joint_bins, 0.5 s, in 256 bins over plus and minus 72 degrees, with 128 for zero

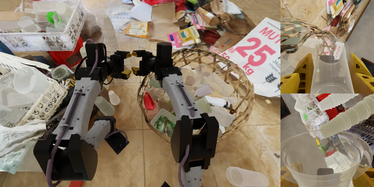R joints 51 133 119 -12 -44 97, 302 339 419, -14 94 -32, -40 -35 -85, 58. L joints 44 51 43 -27 39 -87, 266 335 431, 89 1 -45, 42 34 84, 65. Camera 0 0 860, 37 36 -86, 70 -72 0

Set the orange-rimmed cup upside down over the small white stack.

128 128 128 128 128 128 146 128 128 128 128 128 129 104
